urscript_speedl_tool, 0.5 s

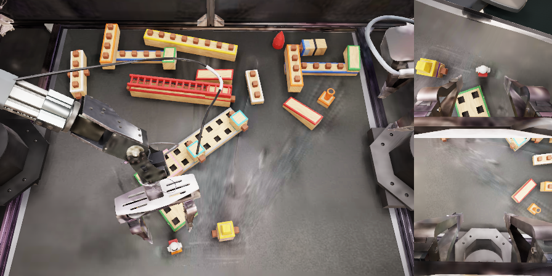R 283 441 247, -31 95 -1, -1 1 100, 54. L -72 659 97, 16 87 -47, -95 0 -32, 68. Camera 729, 0 91 41, 100 0 0

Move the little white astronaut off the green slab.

speedl(in_tool([0.000, 0.000, 0.000, 0.00, 0.00, 0.00]), a=5) # right
rq_move(56) # right
speedl(in_tool([0.001, 0.001, 0.059, -0.02, 0.00, 0.01]), a=5) # left
rq_move(47) # left
